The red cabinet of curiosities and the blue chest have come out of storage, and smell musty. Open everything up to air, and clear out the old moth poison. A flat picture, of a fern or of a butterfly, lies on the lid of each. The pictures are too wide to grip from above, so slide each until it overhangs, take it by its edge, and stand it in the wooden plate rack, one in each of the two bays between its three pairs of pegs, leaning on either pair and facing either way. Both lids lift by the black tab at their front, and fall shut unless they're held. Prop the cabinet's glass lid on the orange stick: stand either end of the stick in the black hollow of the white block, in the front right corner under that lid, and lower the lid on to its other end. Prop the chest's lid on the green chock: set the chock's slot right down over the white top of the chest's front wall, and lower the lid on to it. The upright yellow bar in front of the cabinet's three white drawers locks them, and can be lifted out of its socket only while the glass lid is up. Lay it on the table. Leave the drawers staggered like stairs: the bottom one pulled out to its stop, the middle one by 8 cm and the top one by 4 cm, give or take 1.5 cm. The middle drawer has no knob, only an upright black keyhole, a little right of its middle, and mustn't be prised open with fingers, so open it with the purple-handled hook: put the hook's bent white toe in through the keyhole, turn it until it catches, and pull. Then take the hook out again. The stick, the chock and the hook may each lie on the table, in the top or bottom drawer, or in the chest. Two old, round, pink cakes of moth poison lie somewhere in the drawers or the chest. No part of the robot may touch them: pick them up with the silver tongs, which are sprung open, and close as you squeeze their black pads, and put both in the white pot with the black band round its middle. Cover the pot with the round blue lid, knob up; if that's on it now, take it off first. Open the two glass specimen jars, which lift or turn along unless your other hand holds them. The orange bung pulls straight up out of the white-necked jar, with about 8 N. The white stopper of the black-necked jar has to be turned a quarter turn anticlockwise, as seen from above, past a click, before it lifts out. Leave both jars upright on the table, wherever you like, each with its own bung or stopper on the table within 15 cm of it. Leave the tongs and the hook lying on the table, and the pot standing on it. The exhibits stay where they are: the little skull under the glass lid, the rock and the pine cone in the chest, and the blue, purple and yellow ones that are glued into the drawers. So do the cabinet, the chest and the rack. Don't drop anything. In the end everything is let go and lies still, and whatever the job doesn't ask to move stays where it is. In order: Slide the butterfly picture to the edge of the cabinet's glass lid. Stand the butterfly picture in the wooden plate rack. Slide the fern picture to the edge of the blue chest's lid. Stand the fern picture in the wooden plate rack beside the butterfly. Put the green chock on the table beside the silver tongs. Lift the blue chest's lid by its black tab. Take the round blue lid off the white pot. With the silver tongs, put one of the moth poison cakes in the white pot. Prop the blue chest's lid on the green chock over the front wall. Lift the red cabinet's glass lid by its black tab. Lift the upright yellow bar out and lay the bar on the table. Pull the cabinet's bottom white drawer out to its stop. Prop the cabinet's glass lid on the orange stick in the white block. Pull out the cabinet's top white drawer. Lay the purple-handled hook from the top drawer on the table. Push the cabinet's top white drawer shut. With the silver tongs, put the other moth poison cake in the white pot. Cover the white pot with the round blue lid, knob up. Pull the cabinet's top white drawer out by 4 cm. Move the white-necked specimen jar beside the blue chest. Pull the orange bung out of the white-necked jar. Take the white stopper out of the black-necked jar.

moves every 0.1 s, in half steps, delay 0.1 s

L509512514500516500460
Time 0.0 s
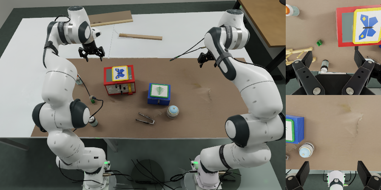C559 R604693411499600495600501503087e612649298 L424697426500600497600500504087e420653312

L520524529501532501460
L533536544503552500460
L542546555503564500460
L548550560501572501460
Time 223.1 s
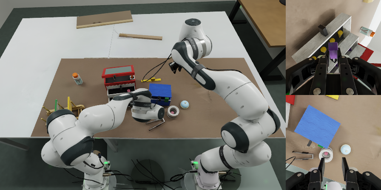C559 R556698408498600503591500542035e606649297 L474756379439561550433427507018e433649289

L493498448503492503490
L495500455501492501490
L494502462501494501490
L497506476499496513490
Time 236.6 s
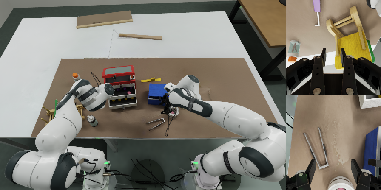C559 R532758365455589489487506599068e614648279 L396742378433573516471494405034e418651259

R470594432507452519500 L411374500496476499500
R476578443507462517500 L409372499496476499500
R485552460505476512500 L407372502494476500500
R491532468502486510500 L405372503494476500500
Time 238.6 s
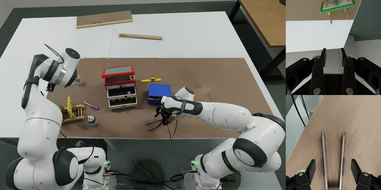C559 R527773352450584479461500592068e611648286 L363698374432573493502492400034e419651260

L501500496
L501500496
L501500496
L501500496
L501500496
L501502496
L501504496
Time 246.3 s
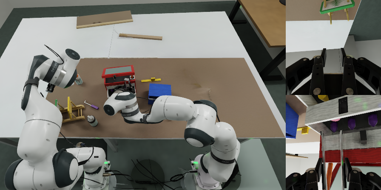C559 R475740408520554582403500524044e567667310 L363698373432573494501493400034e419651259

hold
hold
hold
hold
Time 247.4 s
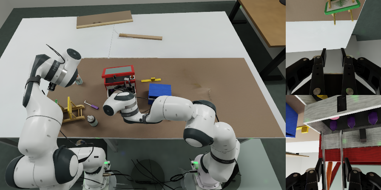C559 R475740409520553582403500524044e567668310 L362701381432573497498494400034e418650265

L489542628497508500500
L488544632497508500500
L488544635497508500500
L487542631497508500500
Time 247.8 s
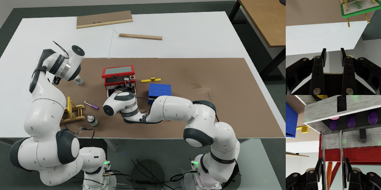C559 R475740409520553582403500524044e567668310 L362709398431573500493493400034e417648280

L488540627500510500500
L490540607500508500500
L493542588499508499500
L494526557
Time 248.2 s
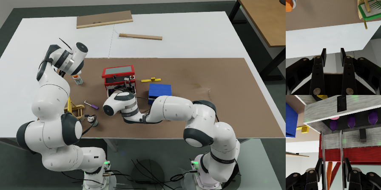C559 R475740409520553582403500524044e567668310 L361717414432573503487493401034e417648293

L493510534
L494496519
L493490510
L495492506
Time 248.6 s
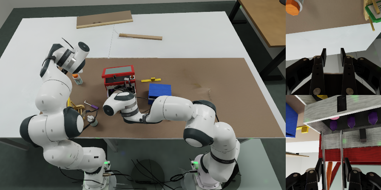C559 R475740409520553582403500524044e567668310 L361719418432573504486492401034e416649298

L494494503
L494496503
L496498502
hold
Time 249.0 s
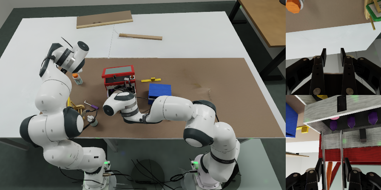C559 R475740409521553582403500524044e567668310 L360718418432573504487493401034e416649298

hold
hold
hold
hold
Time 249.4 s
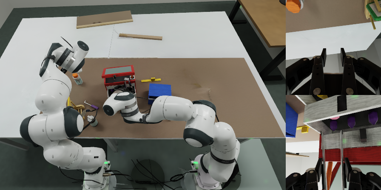C559 R475740409521553582403500524044e567668310 L360718419432573504486492401034e416649299

hold
hold
R500508497507500504500
R498516496513500509500
R497524497513500509500
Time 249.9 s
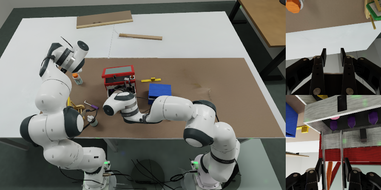C559 R475740409520552583403499524044e567668310 L360718419432573504486492401034e416649299

R494532497512500508500
R494534497509500505500
R490536499509500505500
R489540501506500505500
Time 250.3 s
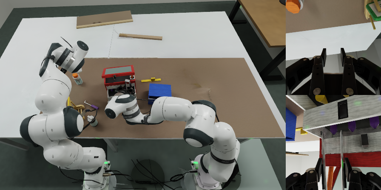C559 R476744408519550584403497524044e567668310 L360718419432573504486492401034e416649299

R487544502506500505500
R489544503504502504500
R492544503
R490534505
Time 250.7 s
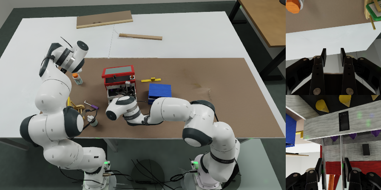C559 R476749408519550584403497524044e566669311 L360718419432573504486492401033e416649299

R489526503
R490524502
R490524502
R490524502
R492524503
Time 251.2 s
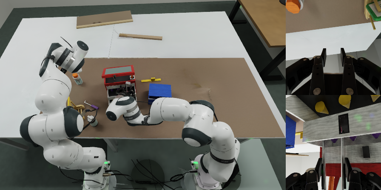C559 R476749408519549585403496524044e565670311 L360718419432573504486492401033e416649299

R492524503
R496520504
R497508506
R495490506
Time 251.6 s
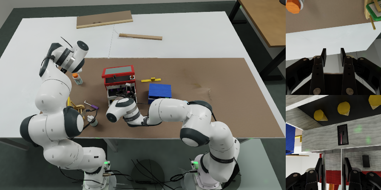C559 R475754408519549585403496524044e564671311 L360718419432573504486492401033e416649299

R494490503
R496490502
R496490502
R497492500
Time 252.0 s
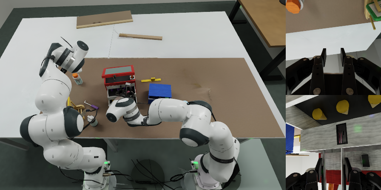C559 R475753408519548585403495524044e564671311 L360718419432573504486492401033e416649299

R499496499
hold
hold
hold
R503500500499500499460
